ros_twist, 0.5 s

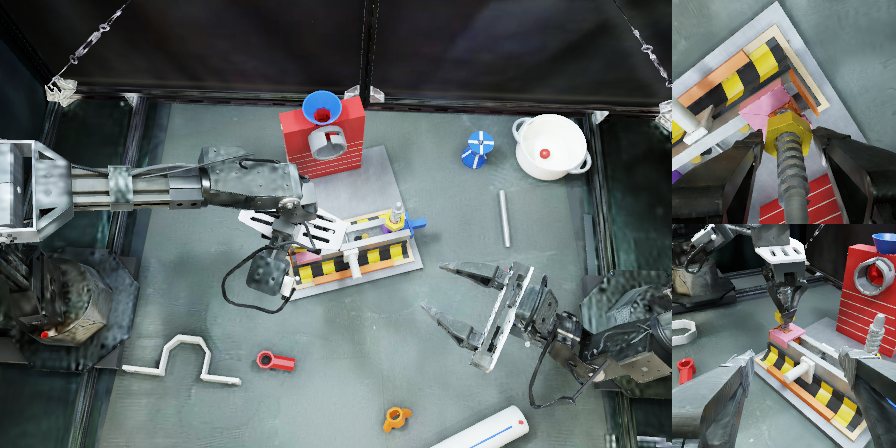R 19 -106 191, 42 91 -6, 91 -42 3, 55. L 108 95 107, 0 1 -100, 26 97 1, 32. Camera -180 24 943, 36 2 -93, 5 -100 0

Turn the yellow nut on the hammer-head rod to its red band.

right_twist: {linear: {x: 0.000, y: 0.000, z: 0.000}, angular: {x: 0.00, y: 0.00, z: 0.00}}
right_gripper: {position: 0.057}
left_twist: {linear: {x: 0.001, y: -0.001, z: -0.004}, angular: {x: 0.00, y: 0.00, z: -1.64}}
left_gripper: {position: 0.000}
